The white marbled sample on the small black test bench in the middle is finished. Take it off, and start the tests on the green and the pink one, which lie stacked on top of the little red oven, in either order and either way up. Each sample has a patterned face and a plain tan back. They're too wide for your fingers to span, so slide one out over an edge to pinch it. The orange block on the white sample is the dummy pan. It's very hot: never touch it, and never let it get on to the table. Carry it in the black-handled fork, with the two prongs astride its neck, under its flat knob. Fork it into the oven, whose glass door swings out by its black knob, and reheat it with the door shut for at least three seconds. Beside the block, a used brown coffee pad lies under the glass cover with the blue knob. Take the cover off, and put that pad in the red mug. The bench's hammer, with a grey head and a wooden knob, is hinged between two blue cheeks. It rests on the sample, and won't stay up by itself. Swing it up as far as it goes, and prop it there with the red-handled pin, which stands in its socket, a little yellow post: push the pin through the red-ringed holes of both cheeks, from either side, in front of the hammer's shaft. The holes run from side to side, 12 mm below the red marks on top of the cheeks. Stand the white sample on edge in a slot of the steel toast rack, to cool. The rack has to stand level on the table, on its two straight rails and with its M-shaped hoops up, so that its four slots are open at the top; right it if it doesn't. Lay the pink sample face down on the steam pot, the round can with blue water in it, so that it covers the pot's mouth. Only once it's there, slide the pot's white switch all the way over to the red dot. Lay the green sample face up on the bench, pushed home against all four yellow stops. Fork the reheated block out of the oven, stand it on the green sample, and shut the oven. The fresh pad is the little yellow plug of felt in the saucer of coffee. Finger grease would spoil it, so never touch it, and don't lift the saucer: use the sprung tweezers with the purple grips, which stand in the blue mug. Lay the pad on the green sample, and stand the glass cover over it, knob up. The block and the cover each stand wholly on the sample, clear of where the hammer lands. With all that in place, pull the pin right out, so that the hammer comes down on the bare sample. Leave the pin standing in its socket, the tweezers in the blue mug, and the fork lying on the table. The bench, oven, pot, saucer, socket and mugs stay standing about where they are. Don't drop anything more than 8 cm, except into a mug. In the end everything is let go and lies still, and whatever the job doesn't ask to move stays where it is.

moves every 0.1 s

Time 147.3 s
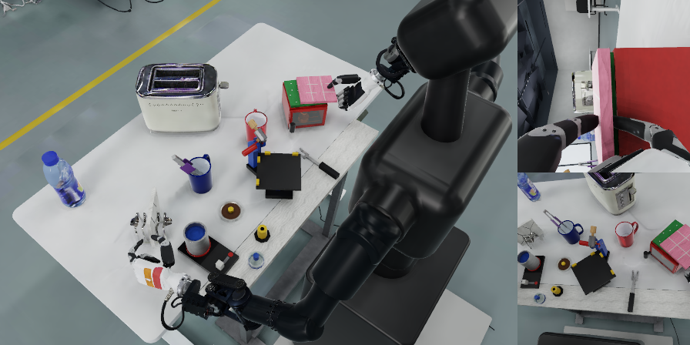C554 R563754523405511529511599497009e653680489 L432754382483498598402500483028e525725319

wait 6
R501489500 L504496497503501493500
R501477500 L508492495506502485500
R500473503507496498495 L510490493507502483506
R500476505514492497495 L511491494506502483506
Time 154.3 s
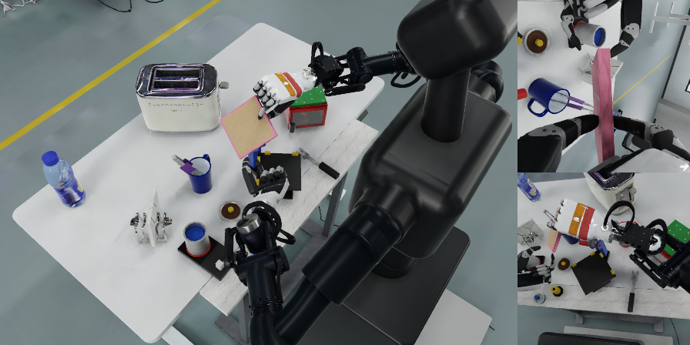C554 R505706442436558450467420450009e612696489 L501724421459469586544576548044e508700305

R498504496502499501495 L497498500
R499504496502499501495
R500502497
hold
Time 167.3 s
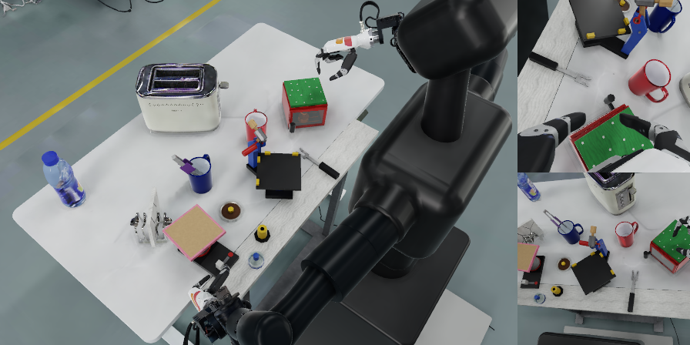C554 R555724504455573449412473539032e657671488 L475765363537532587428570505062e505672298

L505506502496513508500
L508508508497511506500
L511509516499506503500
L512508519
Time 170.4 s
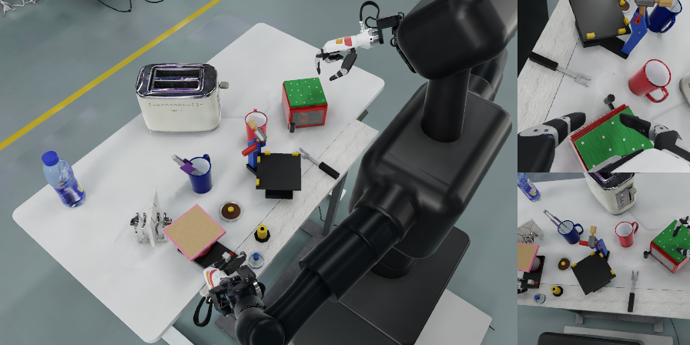C554 R555724504455573449412473539032e657671488 L485769376544538581424564511063e503679301

L505500506
L506500507
L500500500
L500500500
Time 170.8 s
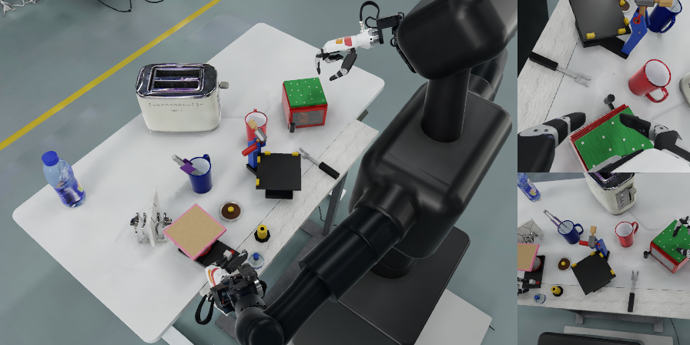C554 R555724504455573449412473539032e657671488 L486770377545538581425565512063e503679301

hold
hold
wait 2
R498505508498504495506 L493495488
R495511516496508490506 L485491476
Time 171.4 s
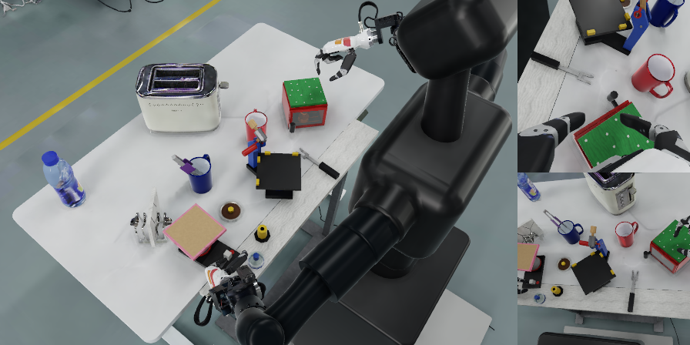C554 R555726506457575449412480543033e656672488 L485768375546537581425565513063e504678300

R494507513497506493500 L484493476
R494507513497506493515 L488486483500501506500
R494512519496509490515 L492477488502505511500
R491513521496510489521 L495472492503507514500
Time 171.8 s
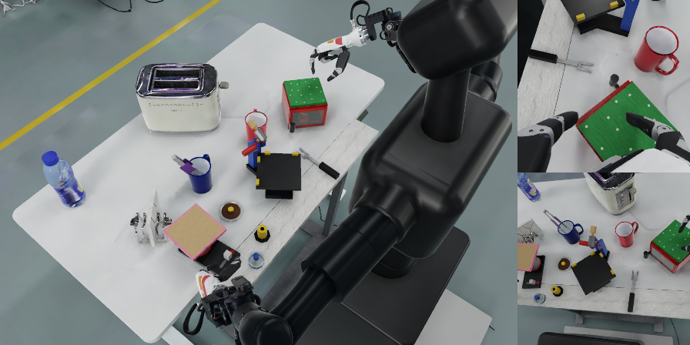C554 R553731513462577449416495554049e650675491 L481761369545540580419556518063e506671297

R491512521496510488517 L497471495503508515500
R491512521495510488513 L499471497503509515500
R490512521495510489508 L498471497504509515500
R490512521496510489506 L498470498504508515500
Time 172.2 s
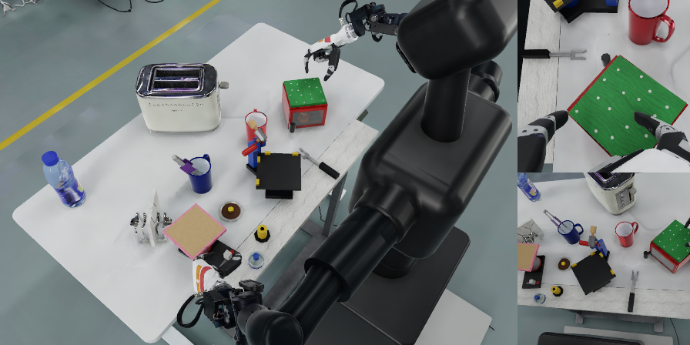C554 R551738522469580448426514566062e640679493 L481749369547545576412536533063e509663295

R490512520496510489500 L498472497503508515500
R493506512498506494500 L499483497502505509500
R494505510498505494500 L498495497
R496508514497507492500
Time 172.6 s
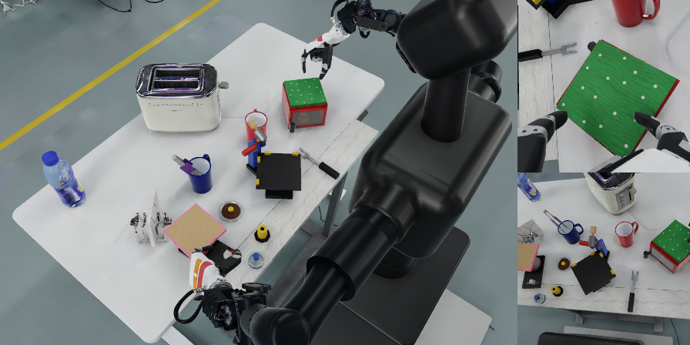C554 R549742528473581448436526573063e630681495 L481743369546548575411525539063e510659295

R493507513497506493500
R495502507499503497500
R496503504500502499500
R499506504499502498500
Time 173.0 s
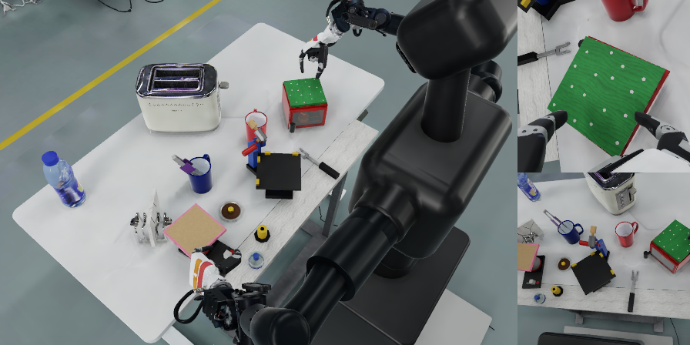C554 R547745530475581447441531575063e623682495 L481743369546548575411525539063e510659295

R499507504
R498505503500501499500
R498505503500501499500
R499505503500501498500
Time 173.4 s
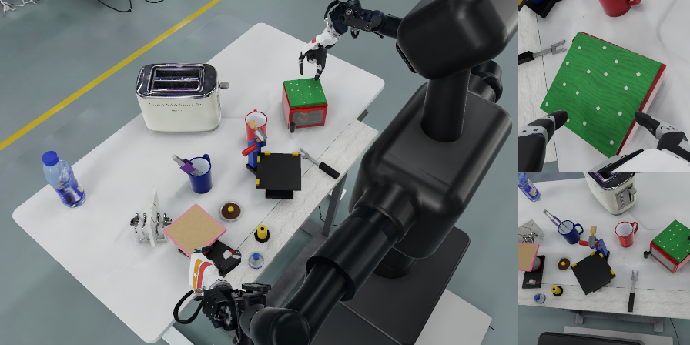C554 R547747532476581446443533576063e620683494 L480743369546548575411525539063e510659295

R499505503
R499503502500501499500
Re497495501
Re499494501
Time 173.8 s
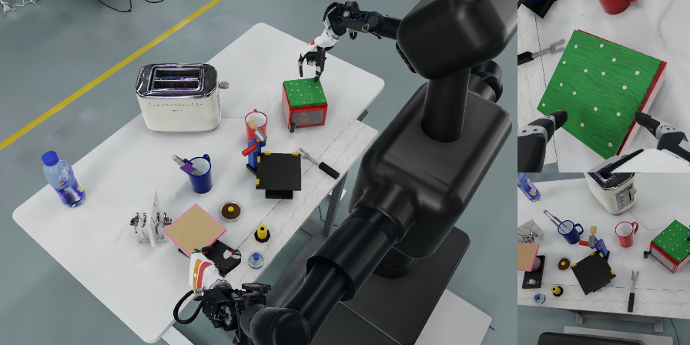C554 R547749532477581446445535576063e618683494 L480743369546548575411525539063e510659295

R500498503
R499498502
R499498501
R499499501
hold
R499499501
R499498501
R499498501
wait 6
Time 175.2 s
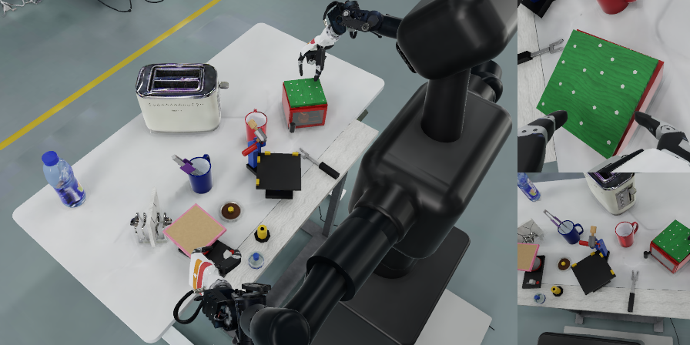C554 R547749532476581446445534576063e618682494 L480743369546548575411525539063e510659295

R500507499
R500515497
R503513489
R504506484
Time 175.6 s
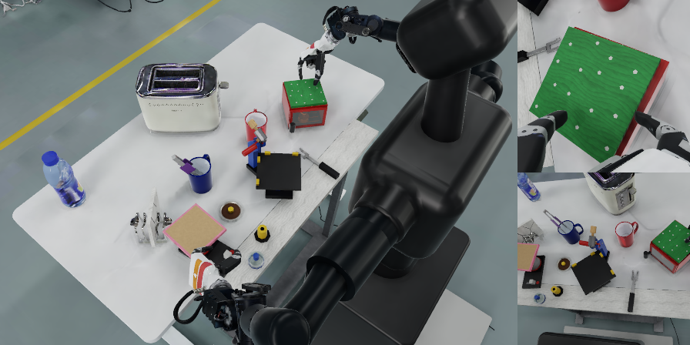C554 R546752530476581447445533576063e620683494 L480743369546548575411525539063e510659295

R504502483
R504502485
R504502488
R502502493
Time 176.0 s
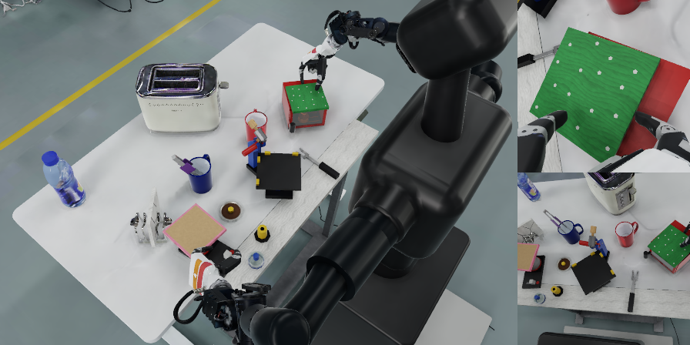C554 R547752525476581447445534576064e624683494 L480743369546548575411525539063e510659295

R502502495
R502501493
R502501492e505492502
R502502492e504491502
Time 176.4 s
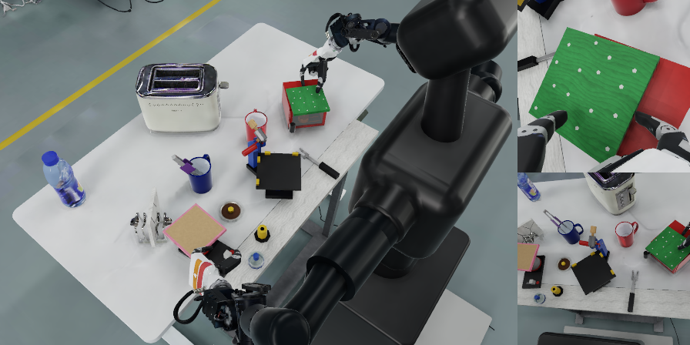C554 R548752522476581446445534576064e626682495 L480743369546548575411525539063e510659295

R502500493
R501500495
R501501499
R502501500
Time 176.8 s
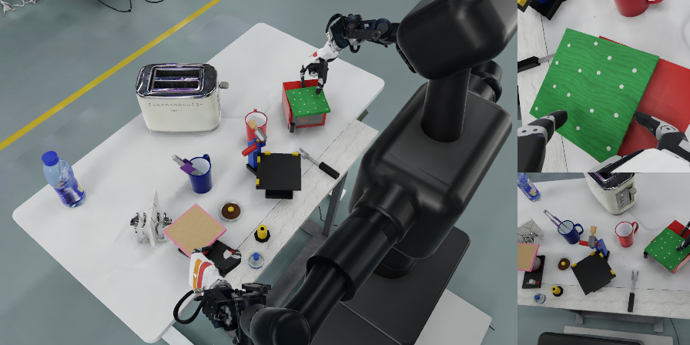C554 R548752521476581447445534576064e627681495 L480743369546548575411525539063e510659295

hold
hold
R501502499
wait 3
R500487502
R499473506
R495456500498505502500
R493447491495510504500
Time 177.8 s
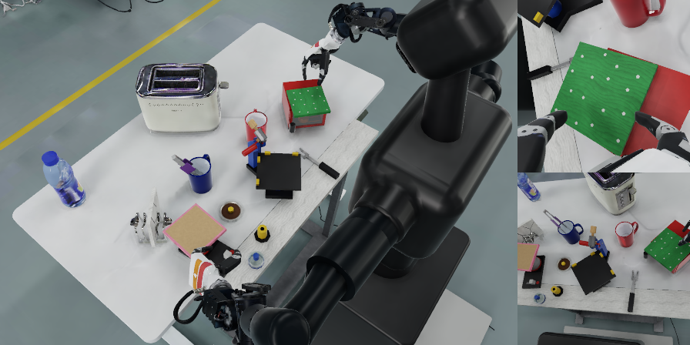C554 R547740520472579445449537578064e628675495 L480743369546548575411525539063e510659295

R491451484493512505500e507451501
R492459482492514504500
R493467483493515504495
R493472483493515505495
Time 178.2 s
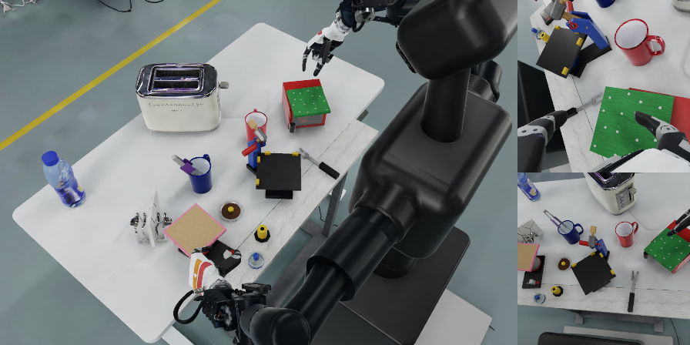C554 R544725511454568443464544582064e630657494 L480743369546548575411525538063e510659295

R495478483491515504494
R495481484491515504495
R496484485492515505494
R497487485491515505500
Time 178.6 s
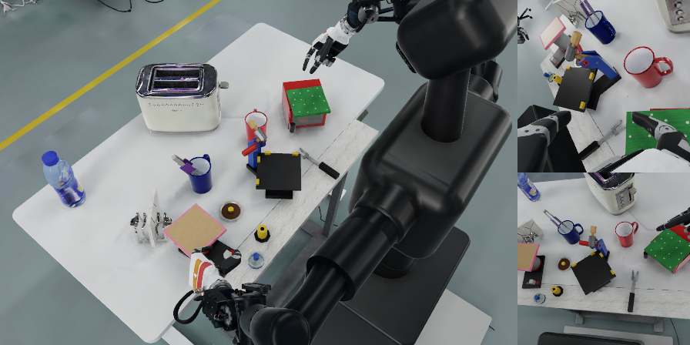C554 R542718505437556447480554581057e633649492 L480743369546548575411525539063e510659295

R498490485491515504495
R498492486491515504500
R499494486490515505495
R499495487490515505500e506493496
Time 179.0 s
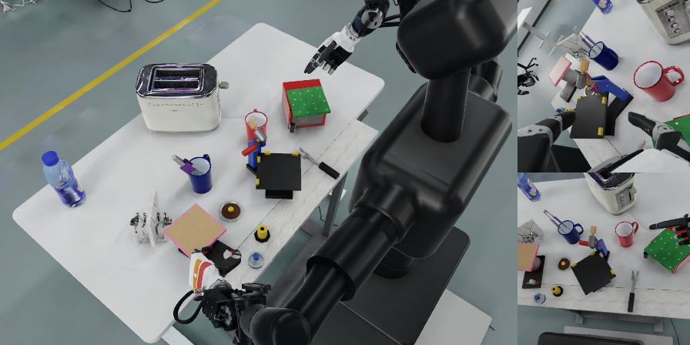C554 R541715499422544456495565575049e636648491 L480743369546548575411525538063e510659295

R501499488490515505500e505492496
R500497490492515505500
R502500491491515504494
R502501491491515505494
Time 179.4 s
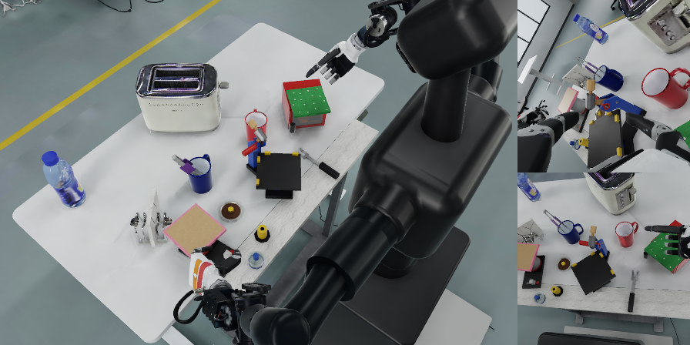C554 R541715495410533470506575566043e639647490 L480743369546548575411525538063e510659295

R504505492490515505500
R505506492490515504500
R506508494490516504500e503502500
R506509494490515505500e502501500
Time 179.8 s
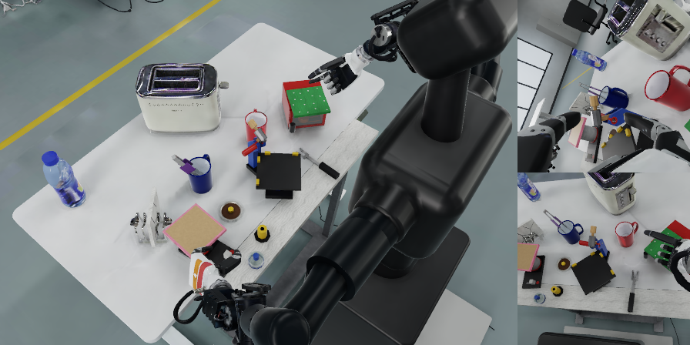C554 R543718493403523489514585551042e641650490 L480743369546548575411525538063e510659295

R506510495491515504500
R507511496490515504500
R508514496490515504500
R509516498490515505500
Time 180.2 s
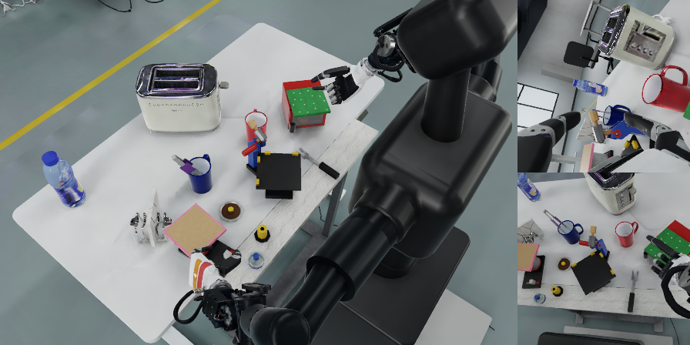C554 R546722492402516509518592534042e642652491 L480743369546548575411525538063e510659295

R510519498490515505500
R511520499490516504500e494505503
R511524500490515504500e492507504
R511525501490515504500
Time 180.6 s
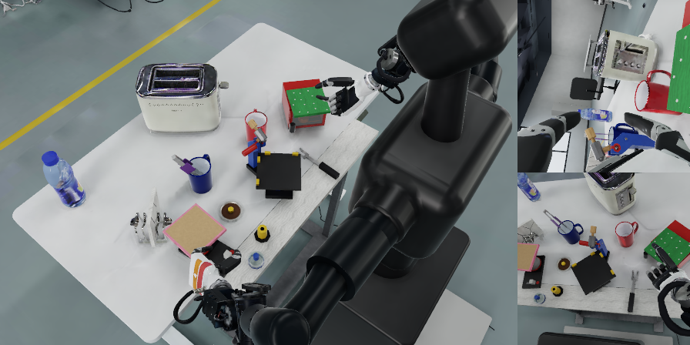C554 R550730492405511530516597516042e640656492 L480743369546548575411525538063e510659295

R513532502490515503500
R513535502490514503500
R510525502494509502500
R509525502496507501500
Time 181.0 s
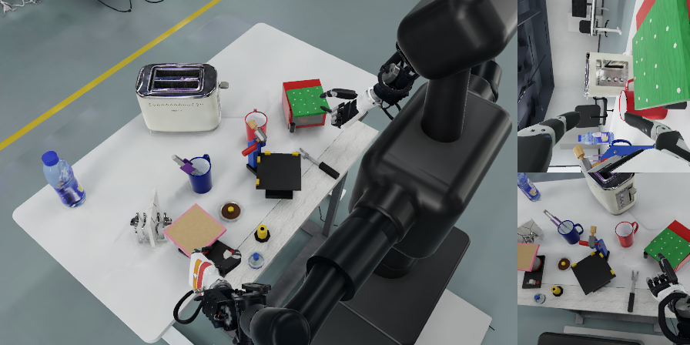C554 R554742493411511544513599502042e637662494 L480743369546548575411525538063e510659295

R507527503495507502500
R508529502495506501500
R506523502497505501500
R504515501498503500500
